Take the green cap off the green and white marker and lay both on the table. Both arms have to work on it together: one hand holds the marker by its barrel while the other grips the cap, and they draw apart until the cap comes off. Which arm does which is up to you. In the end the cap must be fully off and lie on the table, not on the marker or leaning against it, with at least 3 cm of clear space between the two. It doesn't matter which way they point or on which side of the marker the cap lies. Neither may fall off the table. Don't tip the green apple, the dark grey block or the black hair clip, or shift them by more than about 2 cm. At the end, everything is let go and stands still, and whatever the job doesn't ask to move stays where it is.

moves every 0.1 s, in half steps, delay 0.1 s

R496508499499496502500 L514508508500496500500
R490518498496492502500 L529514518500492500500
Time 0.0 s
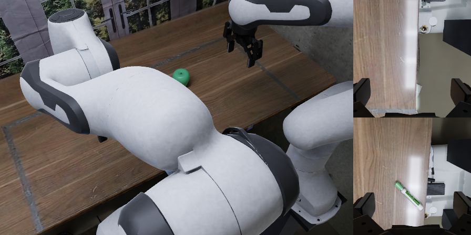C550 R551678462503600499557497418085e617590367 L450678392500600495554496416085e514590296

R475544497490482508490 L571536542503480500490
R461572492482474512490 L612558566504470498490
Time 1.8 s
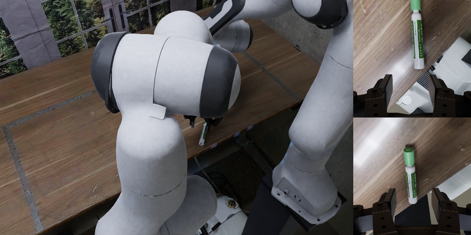C550 R531728459489590458597499474039e582586415 L522726434498600510596504473040e498586348

R490524503493494503500 L515542513497492493500
R492514501495496504500 L511524508498496496500
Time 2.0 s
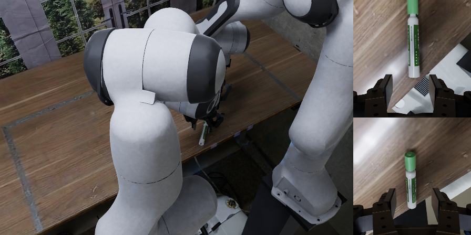C550 R531731459490589456597499477039e580587417 L523731435501600509597501476040e494588354

R493510500 L511512505
R494508498 L509508504
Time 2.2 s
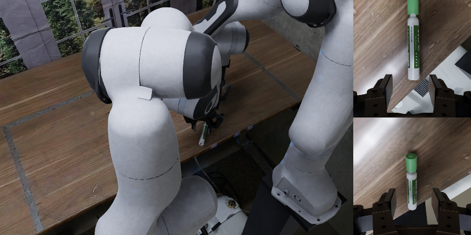C550 R531731459490589456597500477039e579588418 L524732436502600509597500477040e493588356

R494508498 L508508503
R494510498 L508510503
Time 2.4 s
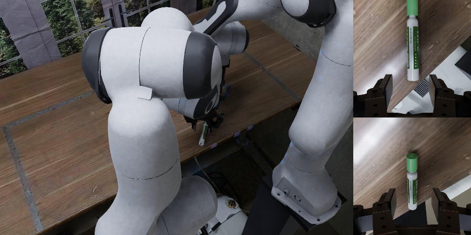C550 R531731459490589456597500478039e579588418 L524732436502600509597500477040e493588356

R496510499 L506510502
R498510499 L506510502
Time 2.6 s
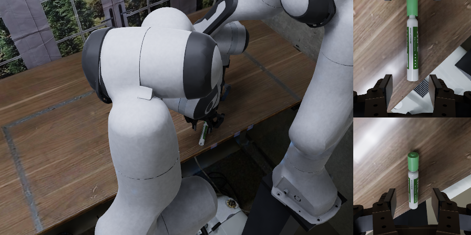C550 R530731459489589455597501478039e579588418 L524732436501600509597501477040e493588356

R500506500 L503508502
L503506502
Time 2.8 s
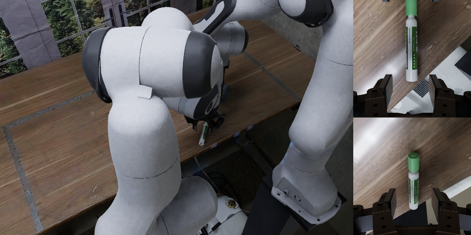C550 R530732459489588454598500478039e578588419 L524733436502600509597500477040e493589357

hold
hold
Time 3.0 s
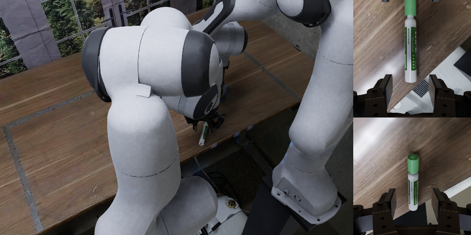C550 R530733459490588454598500478039e577589419 L525733436502600508597500477040e492589358

hold
hold
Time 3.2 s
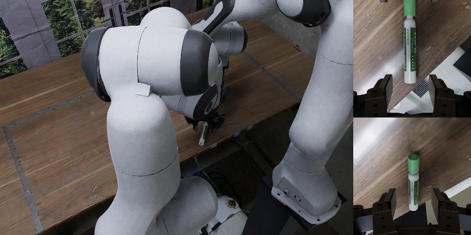C550 R530733459490588454598500478039e577589419 L525734436503600508597499477040e492589358

hold
hold
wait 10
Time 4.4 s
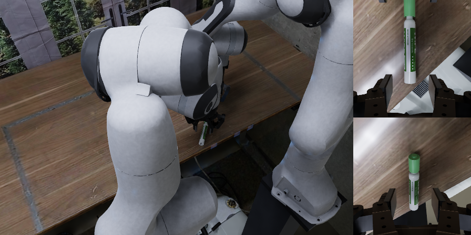C550 R530732459490588454598500478039e577589419 L525734436503600508597499477040e492589358

hold
hold
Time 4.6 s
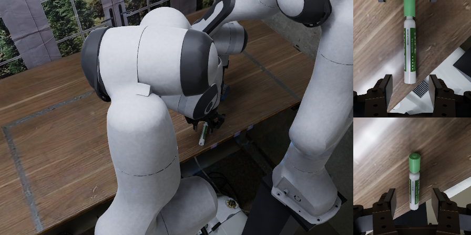C550 R530732459489588454598500478039e577589419 L525734436503600508597499477040e492589358

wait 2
R503526500 L499518502
R503546500 L499536502
R500554503 L500544503
